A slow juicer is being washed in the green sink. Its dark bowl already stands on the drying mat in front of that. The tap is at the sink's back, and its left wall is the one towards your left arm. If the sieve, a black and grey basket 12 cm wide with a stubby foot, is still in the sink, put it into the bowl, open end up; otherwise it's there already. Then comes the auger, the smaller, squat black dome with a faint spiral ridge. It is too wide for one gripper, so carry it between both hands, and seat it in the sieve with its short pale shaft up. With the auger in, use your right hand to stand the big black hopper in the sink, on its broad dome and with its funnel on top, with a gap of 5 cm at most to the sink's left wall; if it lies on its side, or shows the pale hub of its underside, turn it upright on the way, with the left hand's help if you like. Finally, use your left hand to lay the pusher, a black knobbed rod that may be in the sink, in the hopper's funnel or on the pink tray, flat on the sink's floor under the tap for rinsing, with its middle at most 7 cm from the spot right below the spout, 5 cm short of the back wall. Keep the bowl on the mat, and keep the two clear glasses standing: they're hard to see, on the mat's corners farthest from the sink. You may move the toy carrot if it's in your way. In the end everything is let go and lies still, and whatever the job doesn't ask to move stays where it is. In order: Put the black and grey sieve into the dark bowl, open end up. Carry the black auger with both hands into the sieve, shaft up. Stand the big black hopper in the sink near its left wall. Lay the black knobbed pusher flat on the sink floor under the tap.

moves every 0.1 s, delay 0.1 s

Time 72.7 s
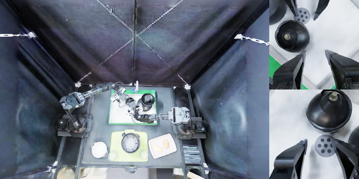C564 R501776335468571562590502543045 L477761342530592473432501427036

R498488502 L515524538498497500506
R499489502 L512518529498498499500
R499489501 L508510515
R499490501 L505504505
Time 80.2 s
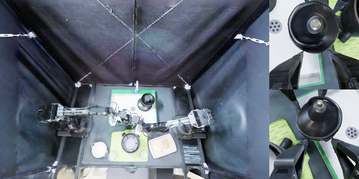C564 R502747298435568535550503587045 L481750298543590492492495400045

R499473463500494502500 L512470457502498497500
R499475461500494502500 L513473456503499496500
R499478460500494502500 L514476456503498496500
R499483459501495502500 L514481456503499496500
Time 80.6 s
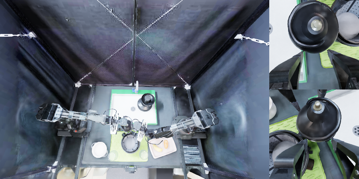C564 R504740286433567531545504589045 L482743285543590495497496400045

R500487458501496502500 L516486456503500496500
R500493457 L516492456502501497500
R500498457 L516497456502502497500
R498505460 L515501459502502497500
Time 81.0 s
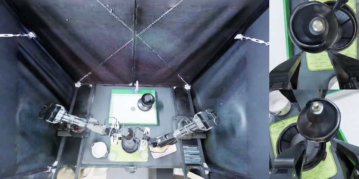C564 R507736270431567528541505591045 L486739268544590497501497400045

R498509464 L515504462502502497500
R496508474 L514504471502502497500
R495507481 L513502479502502496500
R493505491 L511499488501501496500
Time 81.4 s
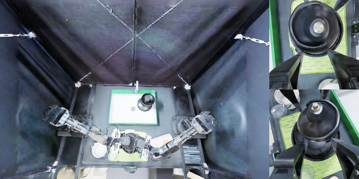C564 R509738258431567527540505592045 L488742256543590498500498400045

R493503497 L509496494501501496500
R492501501 L509494497501501496500
R492501501 L509494497501501496500
R492501501 L509494498501501496500
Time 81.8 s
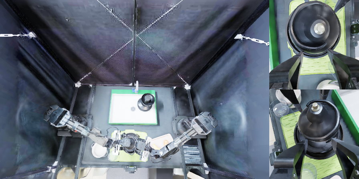C564 R510739256431567527540504592045 L488743255543590498500498400045

R492501502 L509494497501502496500
R493500502 L509493499500502496500
R493500502 L509493499500502496500
R493500503 L509493499500501496500
R493500503 L509493499500501496500
R493500503 L509493500500501496500
R493500504 L509493499500501496500
R493500504 L509493499500501496500
R494508503 L510499499500501496500
R495516501 L511507497500501496500
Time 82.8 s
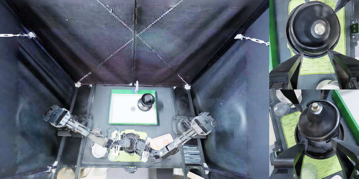C564 R509739255431567527540504592045 L488743254543590498500498400045

R495523502 L511513497500501496500
R495528505503500500500 L510516500501501496500
R494529508504500500500 L510514503501501495500
R494528508503500500500 L510514503501501495500
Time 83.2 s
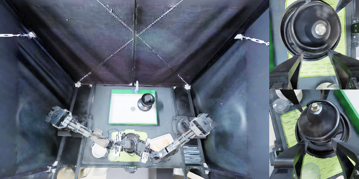C564 R510745254430567527541506591045 L489749253542591498500498400045

R494524507 L510511503501501495500
R494519508 L510508502501502495500
R494515507503499500500 L510506503501502495500
R494513508503499500500 L510504503500502495500
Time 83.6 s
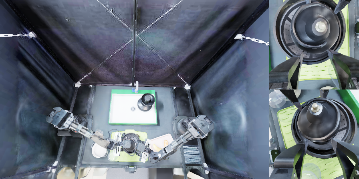C564 R510752254431567527541506591045 L489754253543590499500498400046

R494508508503499500500 L509501503500501496500
R493505510503500500500 L509501505501501497500
R493505511504500500500 L509500506501501497500
R493505511503500500500 L509500506501501497500
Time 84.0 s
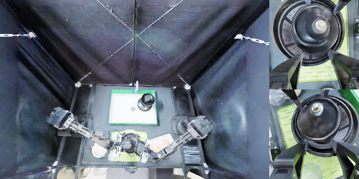C564 R510754253430567526541506591045 L489755252544590497499497400046

R493505512504500500500 L509500506501500497500
R493505512504500500500 L509500506501500497500
R493505511503500500500 L509500506501501497500
R493505512503500500500 L508501506501501497500
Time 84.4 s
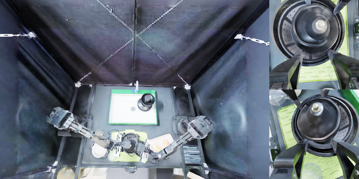C564 R510754253430566526541507591045 L489755252544590497499497400046

R493505512504500499500 L509500506501501497500
R493505512503500499500 L508500506501501497500
R493505512503500499500 L509500506501500497500
R493505512503500499500 L508500506501501497500
R493505512503500499500 L508500506501501497500
R497501507502500500500 L504499504501500498500
R502497503500500500500 L499497503500500500500
R501497503500500500518 L499497503500500500517
R501498503500500500518 L499497503500500500517
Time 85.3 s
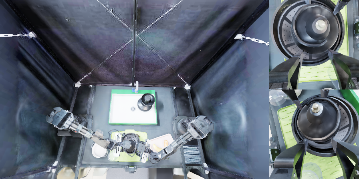C564 R510753253430566526541507591049 L489755252544590497499497400049

R501501503500500499510 L499498503500500500510
R502502502 L500498503
R502502501 L500497503
R502502501 L499498503
